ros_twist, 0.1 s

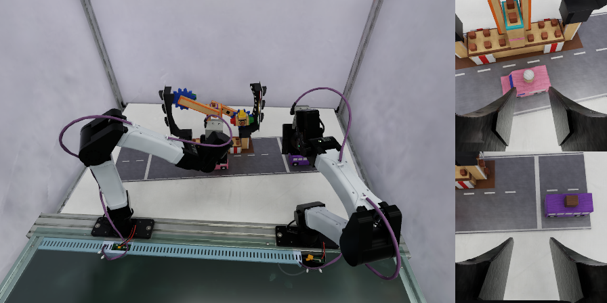R 249 -261 182, 84 8 -53, 8 -100 -1, 48. L 268 7 126, 93 -8 -36, -7 -100 2, 43. Camera -459 -83 819, 72 5 -69, 6 -100 -1

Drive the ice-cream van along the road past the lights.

right_twist: {linear: {x: 0.001, y: 0.000, z: 0.004}, angular: {x: 0.00, y: 0.00, z: 0.00}}
right_gripper: {position: 0.048}
left_twist: {linear: {x: 0.000, y: 0.000, z: 0.000}, angular: {x: 0.00, y: 0.00, z: 0.00}}
left_gripper: {position: 0.042}
